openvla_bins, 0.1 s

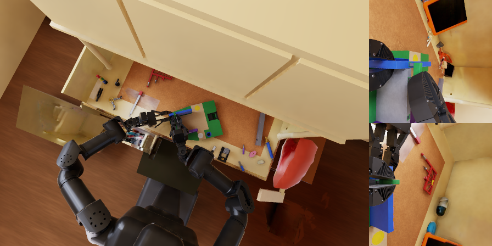R -50 -29 1008, -21 -81 55, 97 -24 3, 9. L -78 -44 1070, 94 -20 29, 24 96 -11, 12. Camera 1126, 0 -12 -99

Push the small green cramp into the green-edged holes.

128 128 128 128 128 128 0 128 128 128 128 128 128 0
